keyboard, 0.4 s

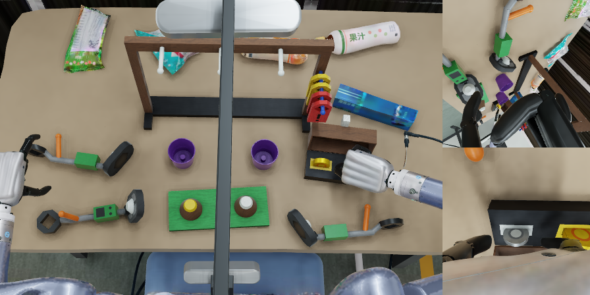R 322 1227 448, 8 93 36, -99 3 14, 59, tips -14 82 141, -25 127 153, -27 73 96, -43 81 86, -57 79 69. L -384 1099 408, 64 59 49, -15 -53 83, 99, tips 29 60 145, 40 150 147, 37 72 86, 53 78 76, 67 77 62. Camera 1278, 0 93 38, 100 0 0

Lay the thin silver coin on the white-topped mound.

R> d1 f10 w4 x2
